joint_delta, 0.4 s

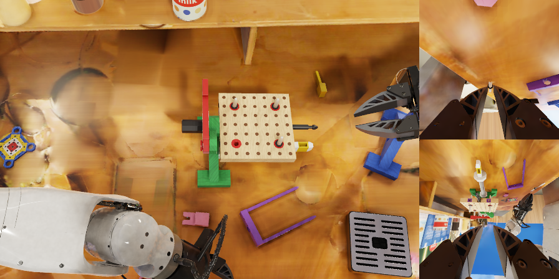R joints 47 -28 -83 -89 -96 31 -67, 380 -229 225, 4 89 -45, -100 3 -2, 21. L joints 1 -39 46 -130 140 -13 17, 140 5 33, -23 -61 -75, 94 -35 0, 21. Camera 94 39 784, 42 -1 -91, -4 -100 0

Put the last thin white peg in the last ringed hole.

R500500500500500500500501 L527473494516497499478501
